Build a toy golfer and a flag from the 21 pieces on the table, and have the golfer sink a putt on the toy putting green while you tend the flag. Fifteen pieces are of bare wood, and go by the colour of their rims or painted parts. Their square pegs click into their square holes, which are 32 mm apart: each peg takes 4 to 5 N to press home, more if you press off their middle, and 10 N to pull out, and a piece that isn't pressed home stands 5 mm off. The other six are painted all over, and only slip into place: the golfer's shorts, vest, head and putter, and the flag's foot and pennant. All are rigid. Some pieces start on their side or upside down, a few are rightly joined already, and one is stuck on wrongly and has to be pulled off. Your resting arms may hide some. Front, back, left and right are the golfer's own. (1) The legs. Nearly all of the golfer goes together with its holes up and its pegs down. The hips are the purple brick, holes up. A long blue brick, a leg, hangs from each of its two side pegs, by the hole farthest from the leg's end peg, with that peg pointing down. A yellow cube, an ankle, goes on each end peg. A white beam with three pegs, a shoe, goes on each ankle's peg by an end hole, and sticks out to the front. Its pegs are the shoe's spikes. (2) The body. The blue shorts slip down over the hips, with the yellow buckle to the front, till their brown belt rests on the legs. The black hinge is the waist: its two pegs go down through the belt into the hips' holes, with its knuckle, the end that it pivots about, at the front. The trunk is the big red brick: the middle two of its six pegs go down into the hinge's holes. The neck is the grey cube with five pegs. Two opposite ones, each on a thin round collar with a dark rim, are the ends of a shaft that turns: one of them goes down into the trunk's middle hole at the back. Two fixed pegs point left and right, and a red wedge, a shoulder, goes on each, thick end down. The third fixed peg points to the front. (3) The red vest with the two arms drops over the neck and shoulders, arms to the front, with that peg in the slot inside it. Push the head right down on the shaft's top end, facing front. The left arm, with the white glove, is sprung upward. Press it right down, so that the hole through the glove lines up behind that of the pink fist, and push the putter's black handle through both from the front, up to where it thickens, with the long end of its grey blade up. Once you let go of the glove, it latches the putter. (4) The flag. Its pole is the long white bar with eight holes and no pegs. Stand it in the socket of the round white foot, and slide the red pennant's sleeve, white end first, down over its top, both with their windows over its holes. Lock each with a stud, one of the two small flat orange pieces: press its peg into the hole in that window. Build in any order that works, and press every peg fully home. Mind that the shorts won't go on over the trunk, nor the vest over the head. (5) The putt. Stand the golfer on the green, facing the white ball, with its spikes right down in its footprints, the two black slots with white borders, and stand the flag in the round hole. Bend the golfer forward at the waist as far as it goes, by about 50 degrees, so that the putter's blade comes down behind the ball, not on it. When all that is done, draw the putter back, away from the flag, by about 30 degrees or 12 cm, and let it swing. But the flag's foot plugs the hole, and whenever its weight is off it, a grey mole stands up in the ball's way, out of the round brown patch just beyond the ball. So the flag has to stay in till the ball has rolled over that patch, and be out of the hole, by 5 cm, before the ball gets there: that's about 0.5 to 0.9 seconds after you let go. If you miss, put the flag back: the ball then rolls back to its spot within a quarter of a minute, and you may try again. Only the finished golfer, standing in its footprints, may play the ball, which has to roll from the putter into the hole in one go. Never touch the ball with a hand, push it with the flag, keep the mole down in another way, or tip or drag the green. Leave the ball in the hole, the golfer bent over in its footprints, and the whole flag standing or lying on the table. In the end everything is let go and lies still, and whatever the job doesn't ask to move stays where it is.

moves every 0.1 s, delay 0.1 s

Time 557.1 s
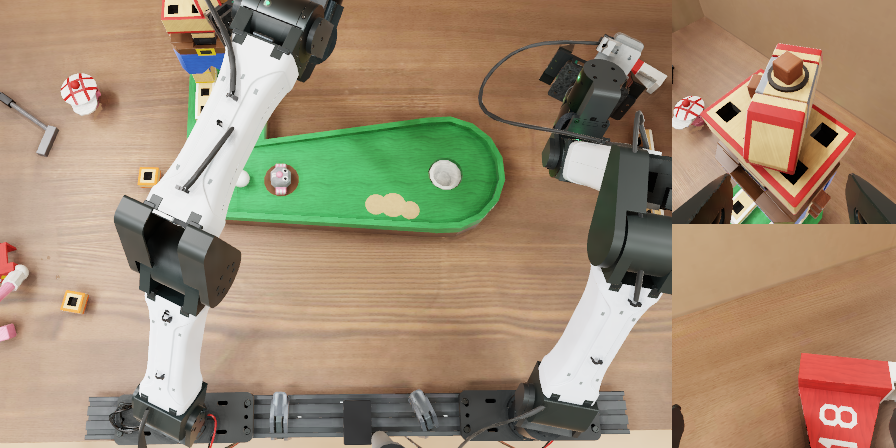C573 R608710385546535582587502450097 L462656374438550560570503571056

R519521493499510499500 L501493500
R518518495499509500500 L501493500
R517517496499508500500 L501493500
R515515496499507500500 L501493500
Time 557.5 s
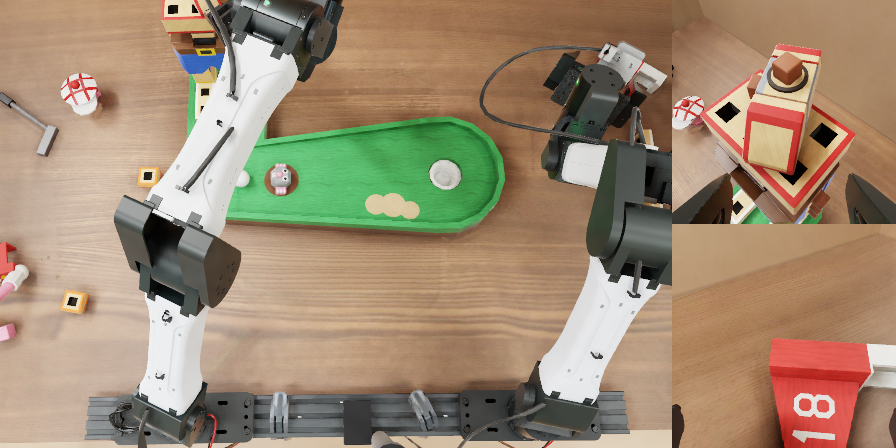C573 R612713384551535579584501446097 L462656374438550560570502571056

R514517496498507500500 L501493500
R514517496498506500500 L501493500
R513516495498506500500 L501493500
R511516494498505500500 L501493500
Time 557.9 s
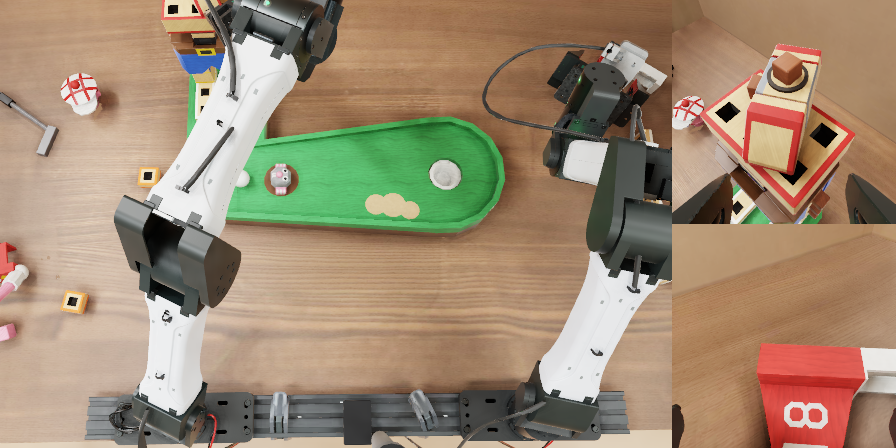C573 R614714385552534578583500444097 L462656374438550560570502571056

R509514494498505500500 L501493500
R507513494499505500500 L501494500
R507512494499504500500 L501494500
R507513494499504501500 L500495499
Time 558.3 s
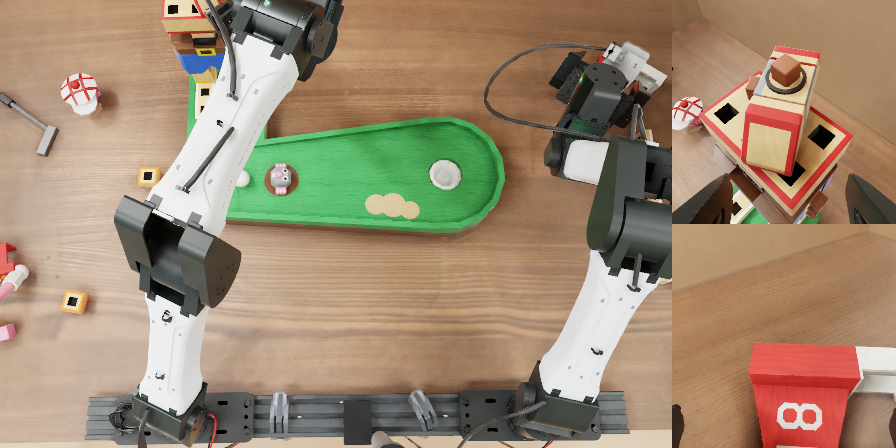C573 R614715385553535577582500443097 L462656374438550560570502571056

R507513494499504501500 L500495499
R507513494499504501500 L500495499
R507512494499504501500 L500495499
R506512494499504501500 L500495499
R506513494499504501500 L500495499
R506513494499504501500 L500495499
R506513494499504501500 L500495499
R506512494499504501500 L500495499
R506512494499504501500 L500495499
R506510495499504500500 L500495499
R506508495499503500500 L500495499
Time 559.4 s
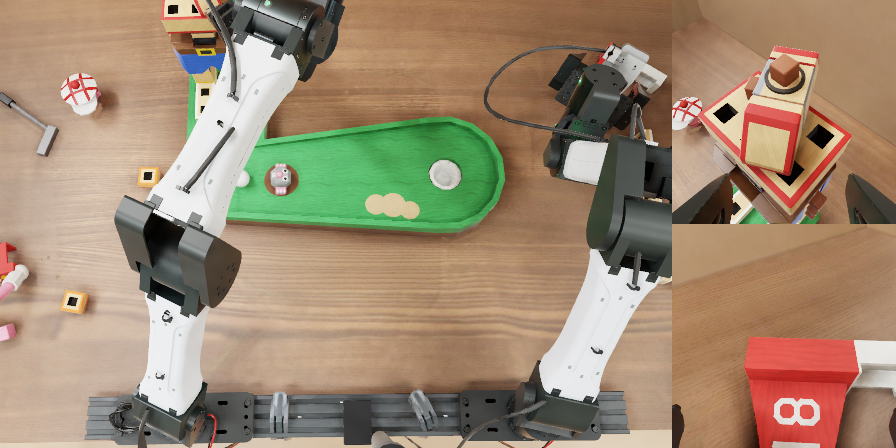C573 R615716385554535577582500443097 L462656374438550560570502571056

R505508495499503500500 L500495499
R505508496 L500495499
R505507496 L499495499
R505507496 L499495499
R505507496 L499495499
R505507496 L499496499
R504507496 L499495499
R504506496 L499496499
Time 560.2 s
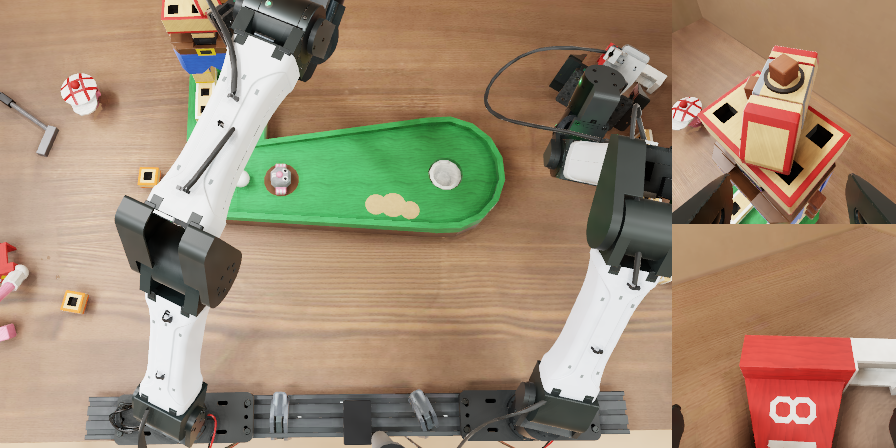C573 R615717384555536576581499442097 L463656374438550561570501571056

R503504497 L499496499
R502502498 L499496499
R502503498 L499496499
R501503498 L499496499
R501503498 L499496499
R501502498 L499497499
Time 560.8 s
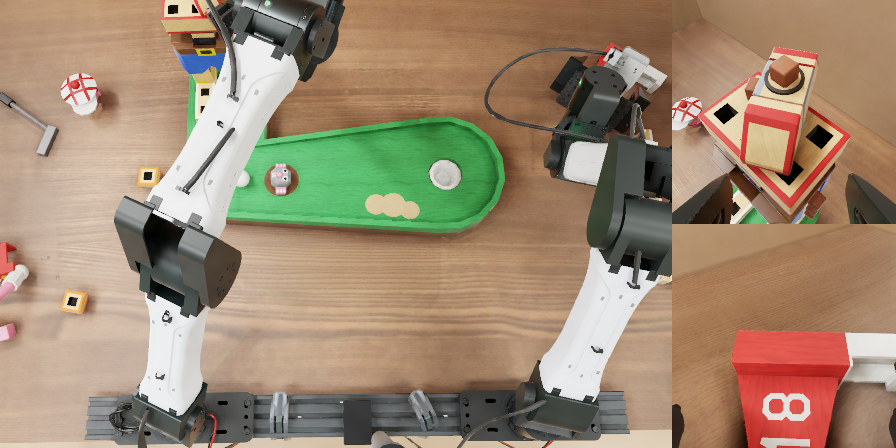C573 R616717384555536575581499441097 L462655374438550561570501571056

R501502498
R506508504
R510513509500502501500
R513515511
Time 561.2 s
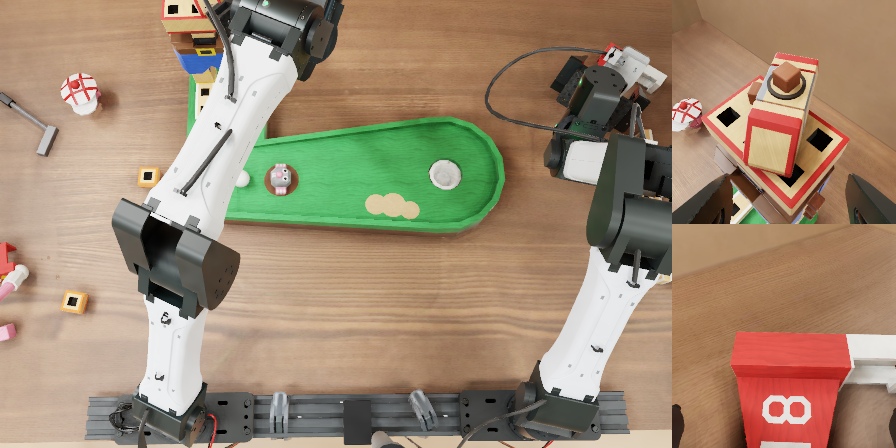C573 R617718385555536575581499441097 L462654374438549561570500571056

R508511506
R506508506
R505506507499499502500
R505507508
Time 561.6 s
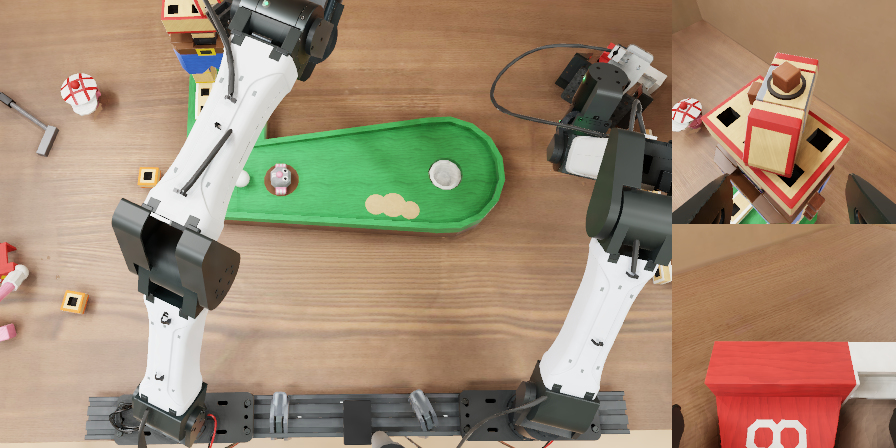C573 R620721388557535574579500439097 L462654374438549561570500571056

R504508507
R503508507
R500508505
R499504504500499501500
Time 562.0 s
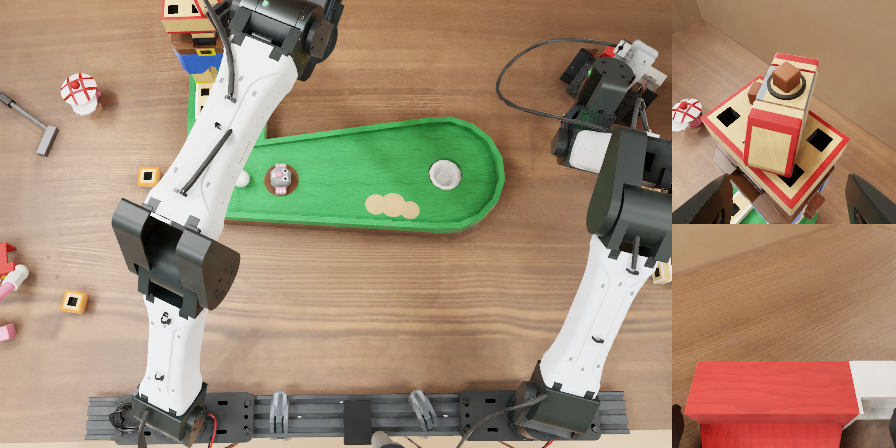C573 R622722390557535574579500439097 L462654374438549561570500571056

R498500503
R498500502
R497501502
R497501502
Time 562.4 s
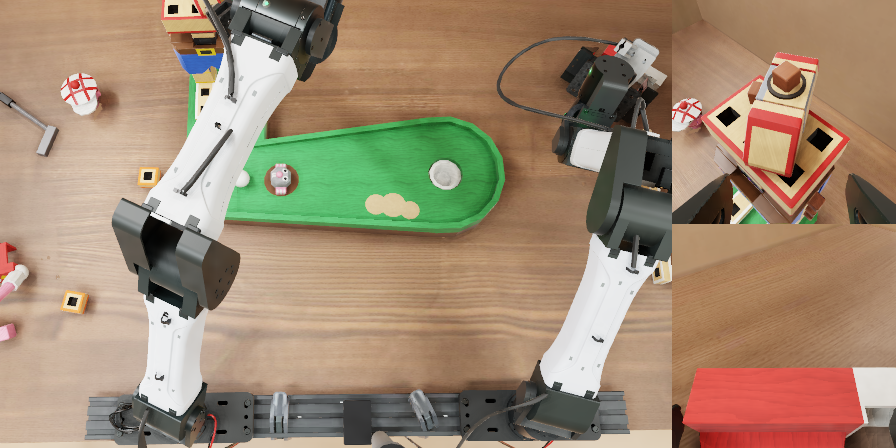C573 R623721391557535574579500439097 L462654374438549561570500571056

R497501501
R497501501
R497502501
R497501501
R497502501
R497502501
R497502501
R497502501
R497501501
R497501501
R498501501
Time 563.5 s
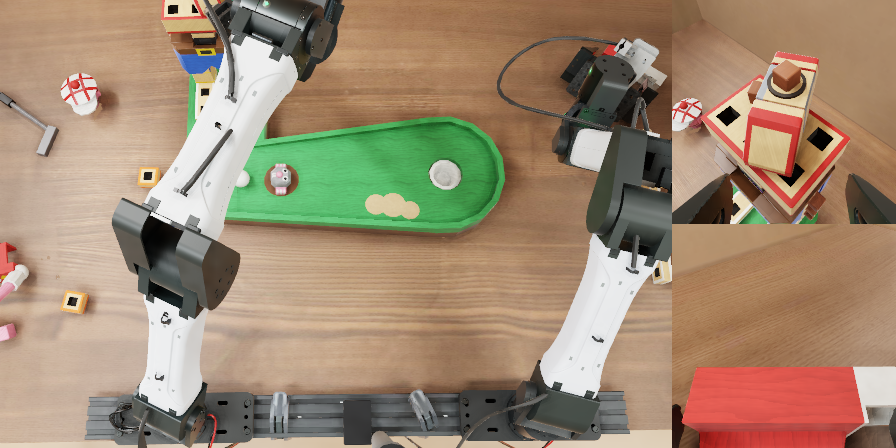C573 R623722391557536574579500439097 L462654374438549561570500571056

R498500501
R498500501
R498501501
R498500501
R498500501
R498500501
R498500501
R498500501
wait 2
R499499501501499500460
R499499501501499500460
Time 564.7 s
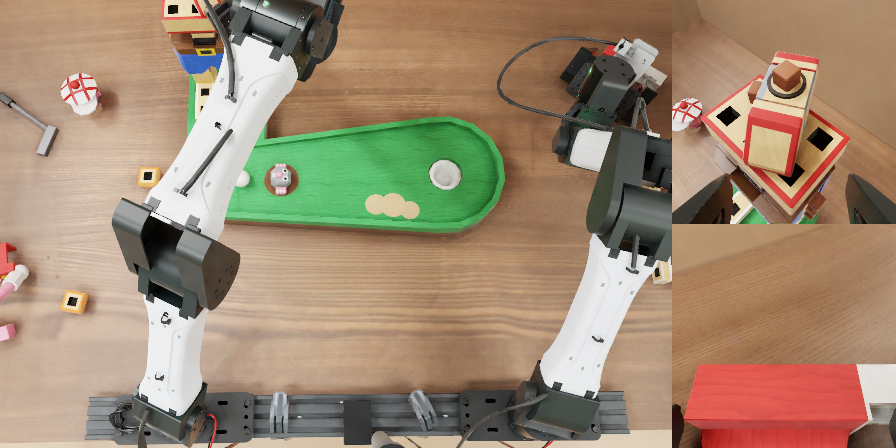C573 R622722391557536574579500439078 L462654374438549561570500571056

R500500500500500500476
R500499500500500499488
R500499500500500499488
R500499500500500499488
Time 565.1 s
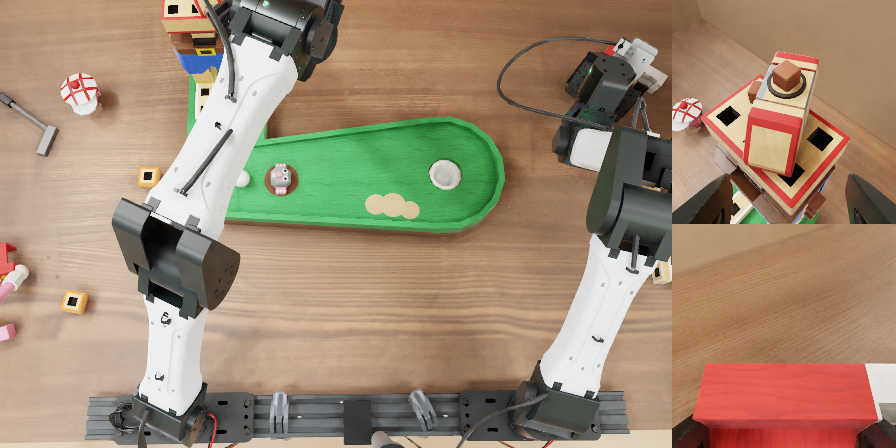C573 R622722391556536575580501440066 L462654374438549561570500571056

R499486496
R496472493499499499490
R489467487496495497490
R483461482494492496490
R477464475491489494490
R473470470489488493490
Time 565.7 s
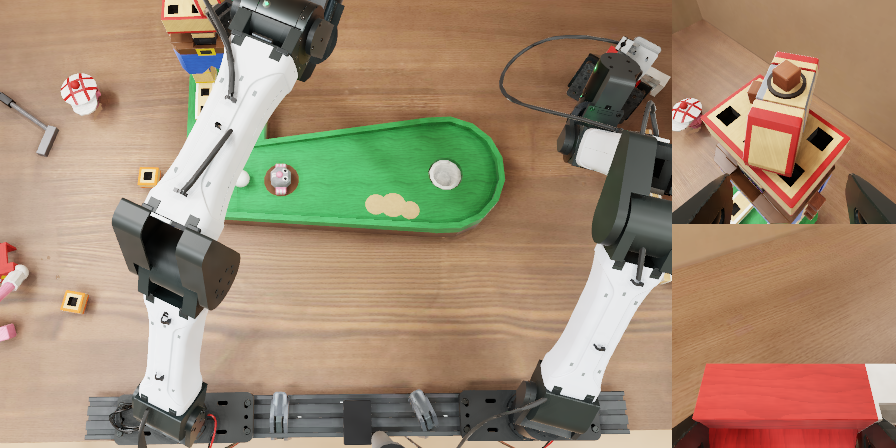C573 R619716385552543574583495444066 L462654374438549561570500571056

R475478475491489493490
R473483473490488492490
R472486467487487492490
R476486469488488493490
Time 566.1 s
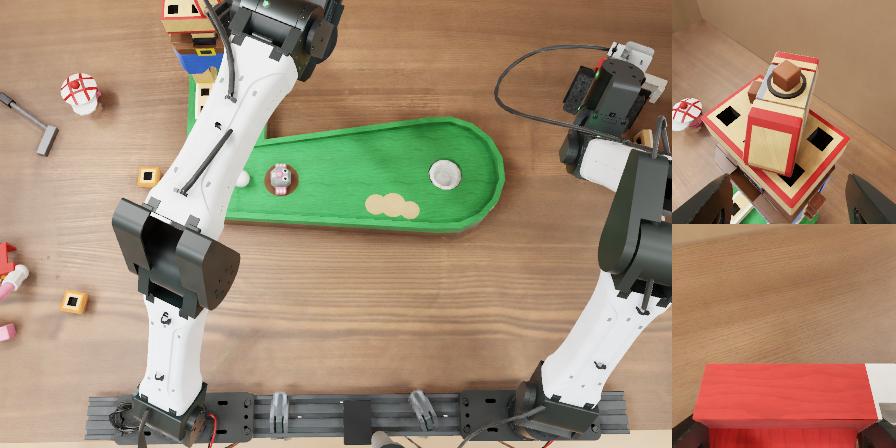C573 R612714375546552572588484455066 L462654374438549561570500571056

R476481471490487492490
R474482468489486492490
R476486469489488493490
R475485470489487493490
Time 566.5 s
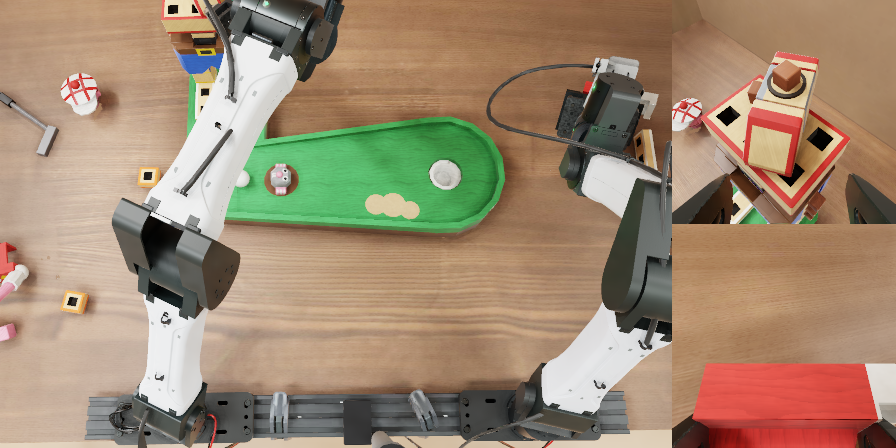C573 R606711365541560569591475467066 L462654374438549561570500571056

R474486467488487492490
R476488469490488493490
R477487469490487493490
R476490465488487492490
